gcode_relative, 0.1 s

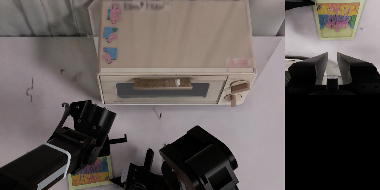R 271 61 12, 23 91 -34, -97 24 0, 0. L 345 116 86, 37 5 -93, -12 99 1, 19. Camera 7 3 1112, 41 -1 -91, -3 -100 0

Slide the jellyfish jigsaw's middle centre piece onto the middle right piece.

T2 G91 G1 X-5.1 Y3.1 Z-11.4 A0.2 B-0.1 C0.7 S20.1
